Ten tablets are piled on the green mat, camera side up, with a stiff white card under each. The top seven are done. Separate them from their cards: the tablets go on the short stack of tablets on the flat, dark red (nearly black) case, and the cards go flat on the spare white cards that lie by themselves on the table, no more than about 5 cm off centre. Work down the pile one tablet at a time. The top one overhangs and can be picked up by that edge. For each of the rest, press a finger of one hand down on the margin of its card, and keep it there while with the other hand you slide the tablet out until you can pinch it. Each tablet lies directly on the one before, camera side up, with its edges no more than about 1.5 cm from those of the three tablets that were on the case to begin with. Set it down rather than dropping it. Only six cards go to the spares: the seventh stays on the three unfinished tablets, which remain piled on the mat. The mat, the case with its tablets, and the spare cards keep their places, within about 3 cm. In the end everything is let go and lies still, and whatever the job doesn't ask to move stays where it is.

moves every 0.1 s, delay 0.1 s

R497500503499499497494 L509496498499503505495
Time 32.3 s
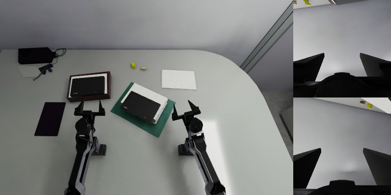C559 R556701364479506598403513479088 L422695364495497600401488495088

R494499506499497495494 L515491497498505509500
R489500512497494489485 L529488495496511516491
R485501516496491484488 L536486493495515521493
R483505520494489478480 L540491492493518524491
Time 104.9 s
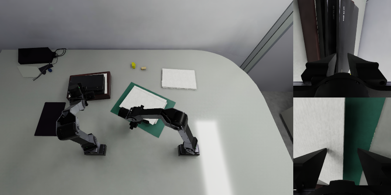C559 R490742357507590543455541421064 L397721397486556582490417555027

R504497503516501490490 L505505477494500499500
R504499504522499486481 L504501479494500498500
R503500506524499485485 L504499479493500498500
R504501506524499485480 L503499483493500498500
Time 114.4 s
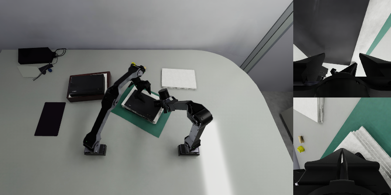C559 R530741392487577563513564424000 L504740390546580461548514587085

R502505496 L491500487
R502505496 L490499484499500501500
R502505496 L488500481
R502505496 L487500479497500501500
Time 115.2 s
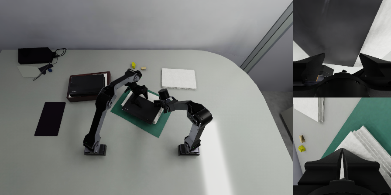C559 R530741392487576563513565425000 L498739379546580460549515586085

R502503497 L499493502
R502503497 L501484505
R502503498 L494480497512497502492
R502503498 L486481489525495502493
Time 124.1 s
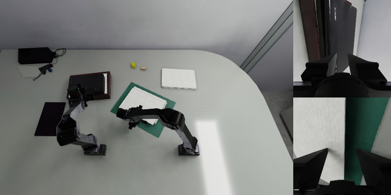C559 R489744359513585551458551425055 L397716395486553583491415553027

R502498507523499488486 L506498481493500498500
R503500507523499487481 L505498485494500498500
R503502505521499487487 L504499489494501498500
R501495503517500490482 L503508491494501498500
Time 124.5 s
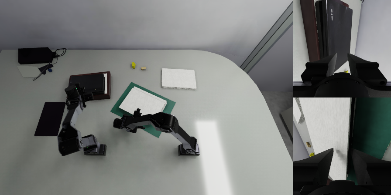C559 R490743362524564573468576443033 L398711392486555583491416554027

R498488500514500492487 L502513492494500498500
R497482501514500492486 L503517492493500497500
R497479501515499492492 L503517493493500497500
R498480502514499492487 L503517493493500497500
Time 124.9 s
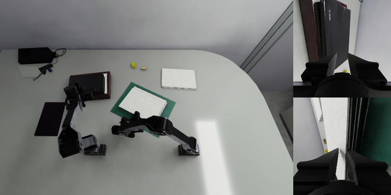C559 R491737362531541586479591464011 L398709391486554583491416554027

R499480503514499492490 L503518493493500497500
R499481503508500496500 L502513494495500498500
R499482502502500498500 L502509496497500499500
R499479502 L501506498
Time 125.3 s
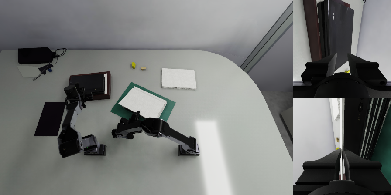C559 R491731363534528590488596475003 L398711390486557581490418556027

R498477502 L501504499
R499485502 L501502499
R499493502
R500497501
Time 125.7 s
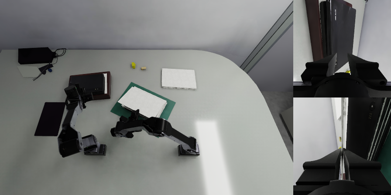C559 R491725363533528590487596475003 L398713390486558580490419558027

R500498501
R500498502
R500498502
R500498501
R500498501
hold
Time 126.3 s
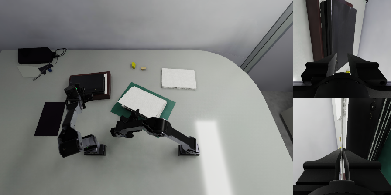C559 R491725363533528590487596475003 L398713390487559580490419558027

hold
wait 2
R509497502500499500499
R518495503
R528493507500498500498
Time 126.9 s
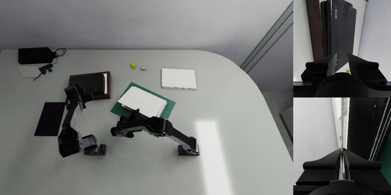C559 R492724363532528591486596476003 L398713390487559580490419558027

R533494510499497499498
R535494513499497500499
R533495513500497501498
R531497514
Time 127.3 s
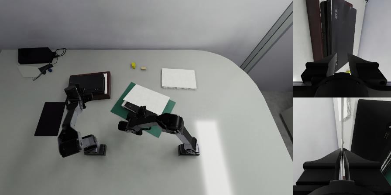C559 R504720369527529592489596473003 L398713390487559580490419558027

R529498514500498501498
R529499515499497501498
R529499515499497502499
R531500518499498501499
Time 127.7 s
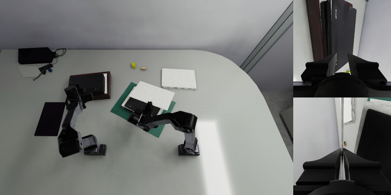C559 R514719376523529593490596473003 L398713390487559580490419558027

R533500520499497501499
R540500527499496502498
R545500533499495502498
R553501539499495501499
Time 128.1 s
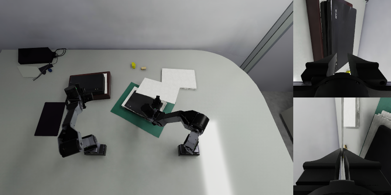C559 R528718388517531594491595470003 L398713390487559580490419558027

R555502543499495501499
R556503546499495502498
R554504547499494501499
R553508548499494500498
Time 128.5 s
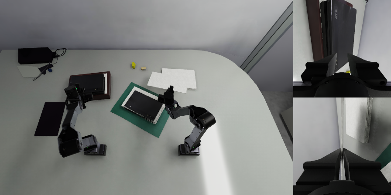C559 R549719406507534594494594467003 L398713390487559580490419558027

R551508551499494501498
R549514551499493501498
R548518551499493501498
R536528539499493501498
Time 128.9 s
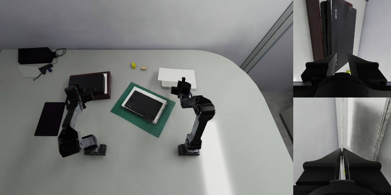C559 R565723423497535594495593465003 L398713390487559580490419558027

R524532528499494500498
R509527513497496500514
R501518504496498500508
R498512499492499501512
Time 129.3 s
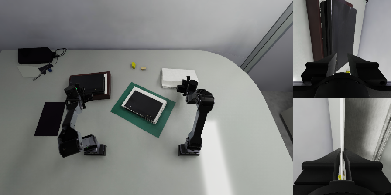C559 R574734432492539592497592461012 L398713390487559580490419558027

R498517497487499501507
R498519496485499501511 L509497498497502499505
R499517497485499501508 L519493496495504498505
R499515498487499501508 L540489498490509496512
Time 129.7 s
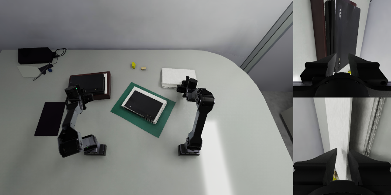C559 R574742429491556582496582443024 L401715387489564576489423563031

R499513499489499501500 L555486500487512495510
R499508495494499500500 L566490501484515493514
R498504490 L571494503482516493510
R498503483 L572502504480517493513
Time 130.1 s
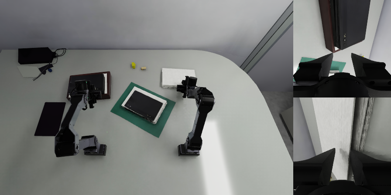C559 R574745428491563577496577436028 L425712386509580560495441580049

R498503477 L572505505480517493509
R496488479 L572508506480517492512
R494475482 L573510507480517492508
R483465474499499500493 L571514507480516492512
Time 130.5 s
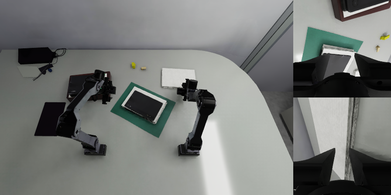C559 R573741421491564576496576436028 L452716387528591530510466594064

R472462464498498499493 L571516507480516492509
R457473454495494498486 L570519507480516493512
R452483451493493496489 L570521507480516493509
R446498453491492496489 L566523506481516493509
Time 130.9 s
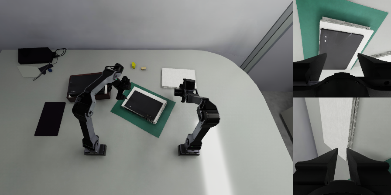C559 R560728406491568573502573432013 L478723389541591495527493596080

R443507458491492496494 L563525506483515493505
R444518468492493496493 L553525505486512494500
R445526475492493496500 L546525504488511495500
R457527485494495497500 L533520503492508496500
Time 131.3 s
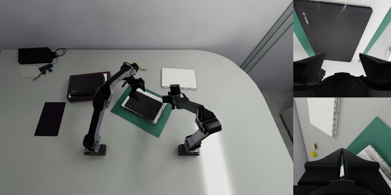C559 R539732393488575565511566426000 L498732390546583468543511590084

R468525492495496498500 L525517502495506497500
R484514498 L514508500498504498500
R492505500 L508501500501502498500
R497501500 L505497499
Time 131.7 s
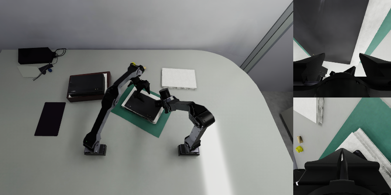C559 R532739390489579561516562423000 L503738391546580461547516587085

R497500501 L505497499
R497500500 L505498499
R497500500 L504499498
L503499498
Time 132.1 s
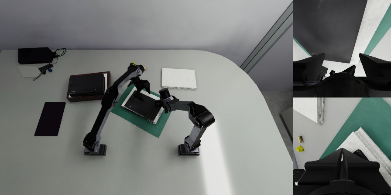C559 R531739391488578561515562423000 L503737391546580462547515587084

L503499499
hold
hold
hold
